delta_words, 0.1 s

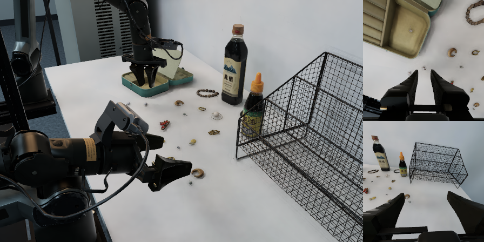R -21 357 459, 86 30 42, 47 -13 -87, 100. L -107 435 919, 6 100 -1, 90 -5 -44, 27. Camera 507, 0 53 85, 100 0 0

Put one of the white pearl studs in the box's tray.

R right 0 L left 1 down 5 near 12 ccw 4 tipleft 1 open 1
